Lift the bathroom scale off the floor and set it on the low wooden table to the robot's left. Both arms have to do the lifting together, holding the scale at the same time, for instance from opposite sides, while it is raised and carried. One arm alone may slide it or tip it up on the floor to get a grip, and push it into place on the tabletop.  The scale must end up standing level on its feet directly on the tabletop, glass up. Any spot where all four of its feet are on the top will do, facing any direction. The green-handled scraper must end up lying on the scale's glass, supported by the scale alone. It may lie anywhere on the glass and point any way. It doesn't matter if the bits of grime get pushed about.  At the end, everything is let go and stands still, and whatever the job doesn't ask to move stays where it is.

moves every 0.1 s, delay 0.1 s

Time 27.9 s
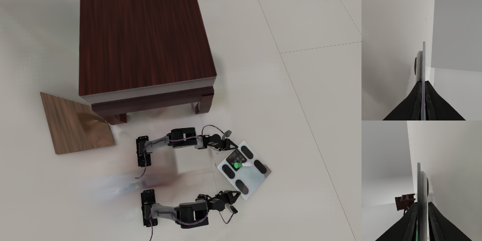C573 R584784224594518528482598499014 L588782292597516481516401499005

R496422513504498477490 L496425510498500479497
R493422512504497479490 L492424510498499480497
R481424513503497484490 L478427511498498485497
R472416516503496487490 L467419514498497488497
R481425515503496486490 L478427512499498487497
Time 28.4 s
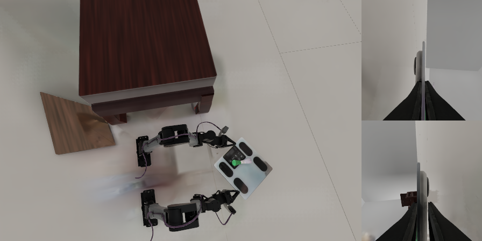C573 R578765227595511530489599499014 L580763295598509483510400500005

R483424514503496486490 L479425512499498487497
R480431514503495489490 L475432511499497489497
R473434516502494493490 L466435513499496493497
R473427516502493492490 L463429513499495493497
R474423516502492491490 L463423512499494492497
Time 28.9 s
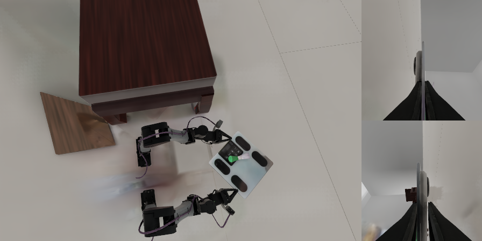C573 R570744230594505534495600500014 L569742298599504487504400500005

R475424516502492492490 L463425512500494492497
R477427518501491494490 L463429514499493494497
R480428521501490495490 L464431516499492494497
R482428521501489495490 L465431516499491495497
R482426521501489495490 L466428515499491494497
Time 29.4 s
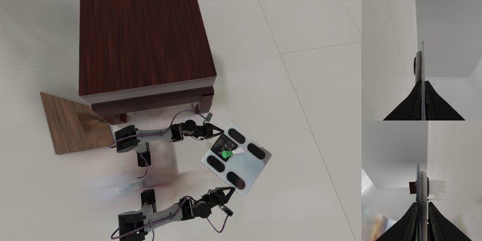C573 R559719236590503544497600501014 L551717303600503498503400500004

R482423521502489494490 L467424514500492494497
R480419523502489493490 L465420515501492493497
R479418524503489492490 L463418516501491492497
R478419526503488492490 L461420518501491492497
R477422527503488493490 L460422518501491493497
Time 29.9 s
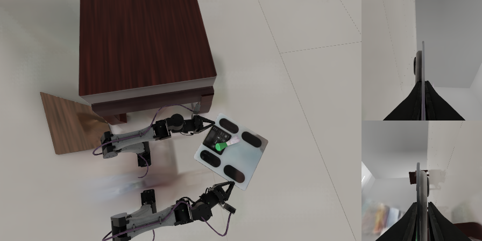C573 R554699242584504554496600500014 L537697308599503510503400501004

R476425530503488493490 L458425520501490493497
R475427532503488494490 L457427522502490493497
R475431537503487494490 L456431525502489494497
R476435541503486495490 L456435528502489494497
R477441545504486495490 L457441531502489495497
